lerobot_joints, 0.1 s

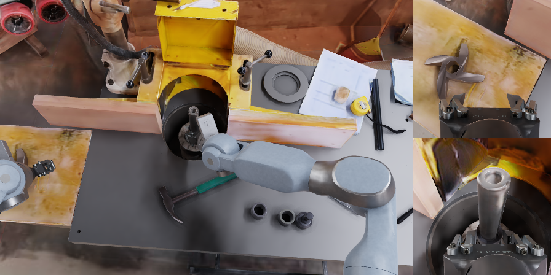R joints -155 -81 96 75 120 -14 37, 638 118 11, 58 30 -76, 46 -89 0, 45. L joints 158 -5 -118 -105 -137 35 -55, 424 556 98, 36 22 -91, 52 -85 0, 76. Camera 133 45 1064, 41 3 -91, 7 -100 0
{"right_j1.pos": -155.2, "right_j2.pos": -80.7, "right_j3.pos": 96.0, "right_j4.pos": 75.1, "right_j5.pos": 119.7, "right_j6.pos": -13.8, "right_j7.pos": 36.6, "right_grip.pos": 43, "left_j1.pos": 157.9, "left_j2.pos": -5.0, "left_j3.pos": -118.5, "left_j4.pos": -105.5, "left_j5.pos": -136.8, "left_j6.pos": 35.0, "left_j7.pos": -54.7, "left_grip.pos": 74}

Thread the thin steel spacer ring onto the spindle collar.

{"right_j1.pos": -155.3, "right_j2.pos": -80.8, "right_j3.pos": 95.8, "right_j4.pos": 75.0, "right_j5.pos": 119.6, "right_j6.pos": -13.8, "right_j7.pos": 36.5, "right_grip.pos": 0, "left_j1.pos": 157.9, "left_j2.pos": -5.0, "left_j3.pos": -118.5, "left_j4.pos": -105.5, "left_j5.pos": -136.8, "left_j6.pos": 35.0, "left_j7.pos": -54.7, "left_grip.pos": 74}
